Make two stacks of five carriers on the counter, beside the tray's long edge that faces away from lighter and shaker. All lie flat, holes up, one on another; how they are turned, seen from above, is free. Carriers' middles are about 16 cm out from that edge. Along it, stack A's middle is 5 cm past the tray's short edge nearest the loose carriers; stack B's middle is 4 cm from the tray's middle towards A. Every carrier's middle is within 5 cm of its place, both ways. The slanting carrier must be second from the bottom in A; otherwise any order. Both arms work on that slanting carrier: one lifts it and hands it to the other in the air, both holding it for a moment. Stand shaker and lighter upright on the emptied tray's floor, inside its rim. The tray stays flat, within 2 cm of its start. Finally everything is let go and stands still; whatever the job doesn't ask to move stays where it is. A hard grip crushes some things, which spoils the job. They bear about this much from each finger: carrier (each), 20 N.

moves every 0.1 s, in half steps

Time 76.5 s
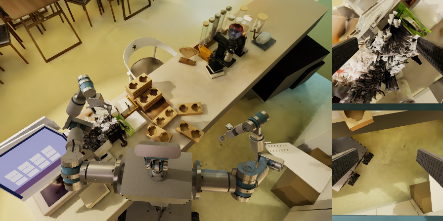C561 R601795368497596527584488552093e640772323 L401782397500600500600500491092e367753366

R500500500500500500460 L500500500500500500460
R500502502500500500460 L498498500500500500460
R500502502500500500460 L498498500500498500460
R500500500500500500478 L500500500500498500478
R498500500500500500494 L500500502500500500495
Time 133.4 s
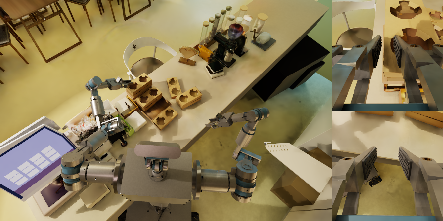C561 R575792388460587530561501579039e612783330 L436807482559560555568500427020e413768362

L500500500500500500492
L500500500500500500492
L500500500500500500494
hold
hold
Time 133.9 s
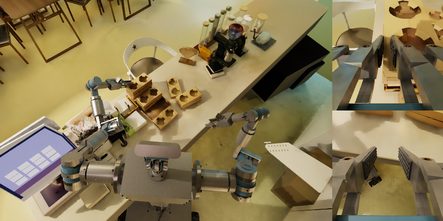C561 R575792388460587530561501579039e612783330 L436807482559560555568500427012e413768362

hold
L500488500
L500476500
L500472500
L500474500
L500486500e486504501
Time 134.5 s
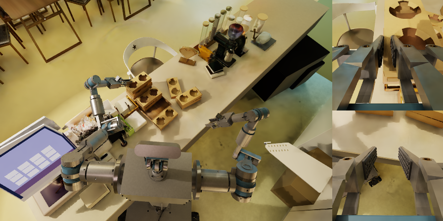C561 R575792388460587530561501579039e612783330 L436802482559560555568500427012e413767363

Le484506499
hold
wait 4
L502500502e498498502
L508500505498498500500e498498502
L517500511496496502500e498496504
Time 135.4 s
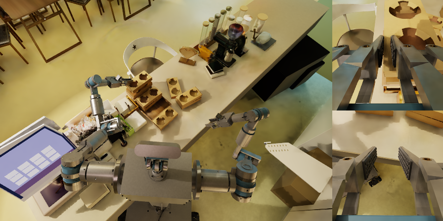C561 R575792388460587530561501579039e612783330 L438802483558560555569500427012e411767363

L525500516496496504500e498494506
L532498520494494504500e497492508
L538500523494492504500e499490508
L546500525494492504500e499490510
L552500526494490504500e499488510
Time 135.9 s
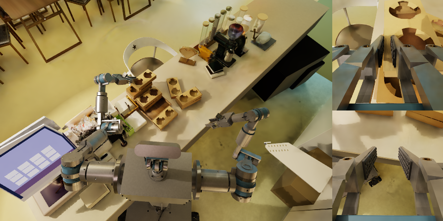C561 R575792388460587530561501579039e612783330 L447803488552566555574497433012e411765365

L558500528496488506500e501486510
L562502526496488506500e503486512
L568502523498490506500e505484512
L572500521500488506500e505484512
L575504517502488506500e507486510
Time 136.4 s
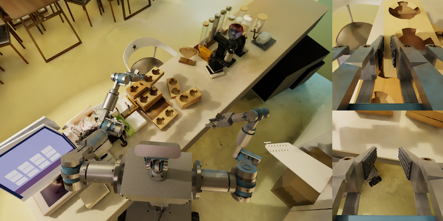C561 R575792388460587530561501579039e612783330 L465803495542569559582499443011e412761368

L575506515504490504500e509486509
L577508511506492502500e509484509
L579508506506492502500e509484509
L576512501506494502500e511484509
L574510497508496499500e513486507
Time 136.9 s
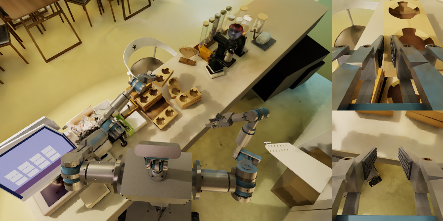C561 R575792388460587530561501579039e612783330 L486805496537566565587501450011e414758370

L570514493506496498500e512488505
L566516491506498498500e512488505
L561516488506500498500e510490503
L553516486506500498500e508492503
L547516487e508492503
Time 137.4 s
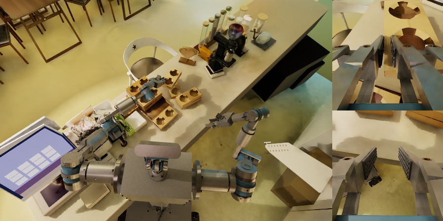C561 R575792388460587530561501579039e612783330 L502810493537562569588500452011e417755371

L539516487504502500500e508494501
L531512488504502498500e504498502
L521510490e502500500
L512506495e502498500
L504502500e498500500
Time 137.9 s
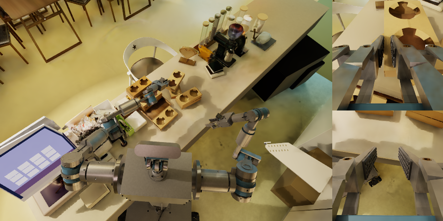C561 R575792388460587530561501579039e612783330 L508812491538561570587500452011e419754372

hold
hold
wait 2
L500512500
L500524500
L500528498
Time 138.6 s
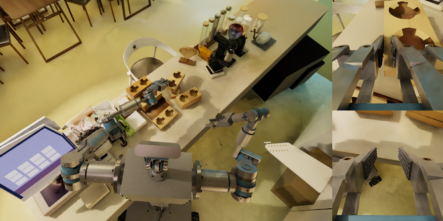C561 R575792388460587530561501579039e612783330 L508815491539560570587501451011e420754371

L500530498500502498500e509522485
L500530500e511522485
L502526498
L502524498
L500526500
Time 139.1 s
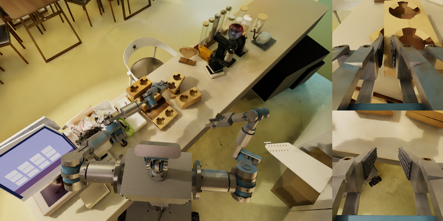C561 R575792388460587530561501579039e612783330 L508822491540560570587500451011e422757369

L500528500
L502528500
L500530500
L500524498
L500516498
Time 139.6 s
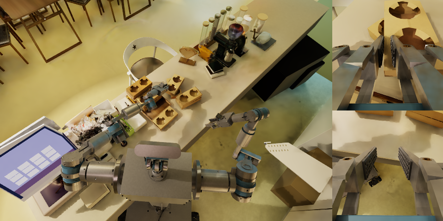C561 R575792388460587530561501579039e612783330 L508828491540560570587500451011e425758368

L502510500
L502510500500500500510
L500510500500500500510
L500506500500500500528
L500502500500500500522
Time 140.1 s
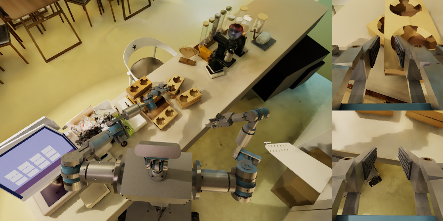C561 R575792388460587530561501579039e612783330 L508831491540560570587500451032e426758368

L500500500500500500514
hold
hold
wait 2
L500488498
L498476496
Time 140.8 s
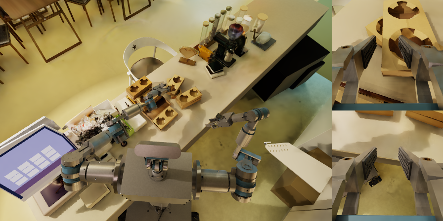C561 R575792388460587530561501579039e612783330 L509828491540560570587499451039e425758368

L496474494
L494476494
L496474494
L496484496
L498484500
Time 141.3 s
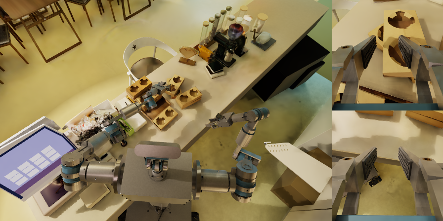C561 R575792388460587530561501579039e612783330 L508822489540560569587499451039e420760368

L500478500
L500472500
L500472500
L500480500
L500492500
